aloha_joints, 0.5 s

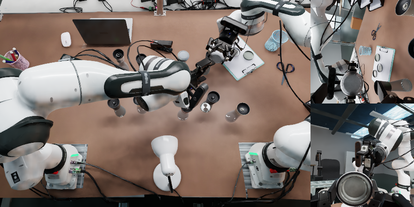R joints -29 60 53 -89 35 66 -122, 404 -239 321, -85 48 22, 50 86 5, 64. L joints -64 19 1 -100 141 168 -61, 337 -196 343, 53 -78 -34, -29 21 -93, 89. Camera -44 18 1044, 32 2 -95, -1 -100 -2
[-1.114, 0.339, 0.015, -1.752, 2.456, 2.930, -1.068, 1.00, -0.513, 1.051, 0.926, -1.548, 0.619, 1.149, -2.132, 0.72]

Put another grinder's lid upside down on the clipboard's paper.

[-1.098, 0.252, 0.015, -1.864, 2.392, 2.913, -1.182, 1.00, -0.533, 0.978, 0.877, -1.443, 0.396, 1.197, -2.174, 0.26]
